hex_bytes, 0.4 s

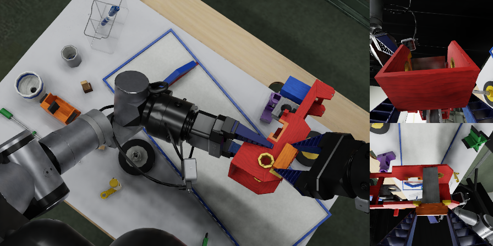R 182 919 161, -55 81 22, -55 -15 -82, 52. L 152 977 184, 91 -7 -41, 2 99 -12, 83. Camera 1197, 0 97 24, 100 0 0

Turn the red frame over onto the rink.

7F4801802810802809661800800800800800800993
